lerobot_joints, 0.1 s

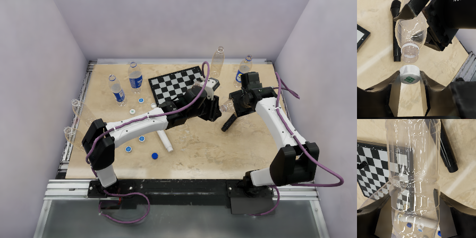R joints 9 81 69 -51 9 80, 336 -241 173, 47 -9 -88, -85 -30 -42, 55. L joints -58 101 84 -11 -1 -28, 271 -148 228, 48 -74 -48, -62 -67 41, 29. Camera -161 1 968, 47 1 -88, 0 -100 -1
{"right_j1.pos": 8.9, "right_j2.pos": 80.8, "right_j3.pos": 69.2, "right_j4.pos": -50.6, "right_j5.pos": 9.1, "right_j6.pos": 80.3, "right_grip.pos": 62, "left_j1.pos": -57.7, "left_j2.pos": 101.3, "left_j3.pos": 84.2, "left_j4.pos": -10.8, "left_j5.pos": -0.7, "left_j6.pos": -27.7, "left_grip.pos": 32}

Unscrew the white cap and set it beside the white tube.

{"right_j1.pos": 8.9, "right_j2.pos": 80.8, "right_j3.pos": 69.2, "right_j4.pos": -50.6, "right_j5.pos": 9.1, "right_j6.pos": 80.3, "right_grip.pos": 16, "left_j1.pos": -57.8, "left_j2.pos": 100.0, "left_j3.pos": 83.2, "left_j4.pos": -9.4, "left_j5.pos": -0.9, "left_j6.pos": -28.3, "left_grip.pos": 0}
